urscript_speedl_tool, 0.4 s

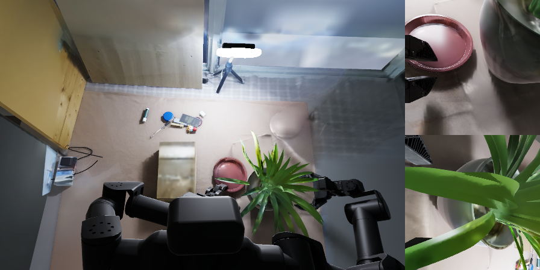R 383 1165 211, -73 68 4, 5 0 100, 108. L 106 1203 216, 43 82 37, -21 49 -85, 26. Camera 1245, 1 93 37, 100 -1 0

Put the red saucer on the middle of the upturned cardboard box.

speedl(in_tool([0.000, 0.000, 0.000, 0.00, 0.00, 0.00]), a=5) # right
rq_move(0) # right
speedl(in_tool([0.000, 0.000, 0.024, 0.00, 0.00, 0.00]), a=5) # left
rq_move(198) # left
